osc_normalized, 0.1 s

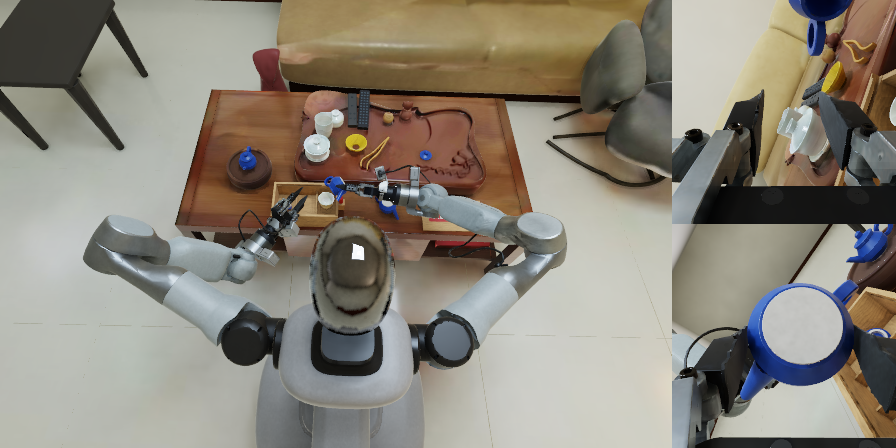R 499 32 189, 11 99 2, 57 -4 -82, 62. L 473 148 175, 83 -55 9, -15 -38 -91, 35. Camera -157 22 1176, 47 1 -88, 4 -100 1

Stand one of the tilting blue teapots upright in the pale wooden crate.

[-0.003, 0.005, 0.014, 0.028, 0.003, 0.017, -0.08, -0.005, -0.024, 0.011, 0.007, -0.037, -0.020, 0.23]
